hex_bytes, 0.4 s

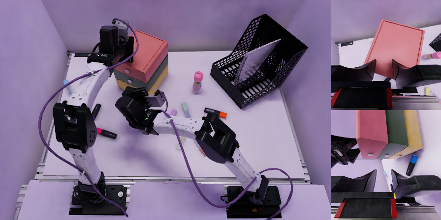R -155 809 564, -3 26 96, 30 92 -24, 46. L -178 726 711, 17 49 85, 98 0 -19, 50. Camera 972, -1 86 50, 100 1 0

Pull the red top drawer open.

71C6B99C39D28D4A327078008008007EC7FD7FE652
